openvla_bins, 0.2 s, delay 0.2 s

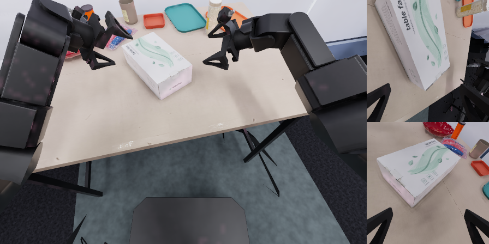R 84 -239 529, -80 -1 60, 19 -95 24, 99. L -188 -214 482, 57 -2 82, 69 -54 -49, 99. Base. Camera 491, -1 -50 -87

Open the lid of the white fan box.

128 128 128 128 128 128 253 128 128 128 128 128 128 253 135 131 127
